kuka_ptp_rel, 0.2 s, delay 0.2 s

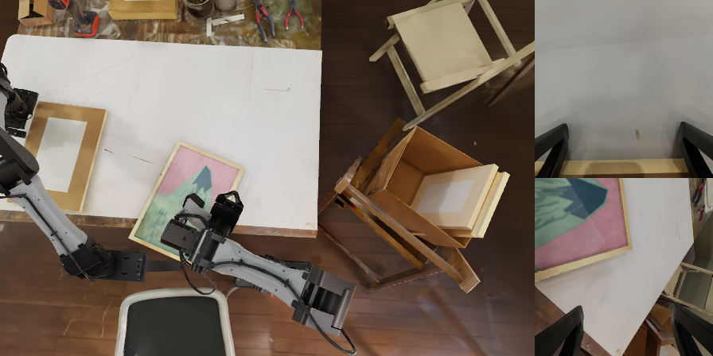R joints 71 60 39 -59 43 2, 165 -106 133, 68 -11 -72, 64 -38 67, 76. L joints 34 144 120 -54 -15 -50, 420 561 14, 3 33 -94, 100 -8 0, 98. Camera 20 -223 1039, 24 2 -97, 6 -100 -1

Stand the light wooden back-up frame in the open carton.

R: PTP_REL {A1 9.09, A2 6.04, A3 1.76, A4 -1.85, A5 1.90, A6 6.41}
R: GRIP(77.0)
L: PTP_REL {A1 0.02, A2 0.33, A3 0.29, A4 -0.50, A5 -0.16, A6 0.00}
L: GRIP(98.2)
